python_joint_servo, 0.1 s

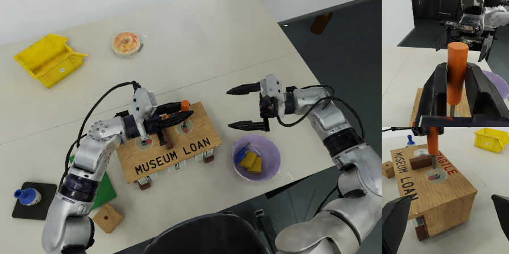R joints -34 -74 22 16 64 0 69, 314 -177 184, 35 91 -24, 93 -36 0, 82. L joints -67 35 -40 16 -58 17 -50, 330 -70 218, 1 -100 -4, -100 -1 3, 15. Camera 82 8 688, 40 -14 -91, -34 -94 0
right.servo_j([-0.589, -1.288, 0.389, 0.276, 1.111, -0.005, 1.213])
right.gripper.move(0.082)
left.servo_j([-1.165, 0.604, -0.701, 0.276, -1.004, 0.293, -0.875])
left.gripper.move(0.015)

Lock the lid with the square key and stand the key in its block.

left.servo_j([-1.175, 0.607, -0.681, 0.278, -1.013, 0.285, -0.874])
left.gripper.move(0.000)
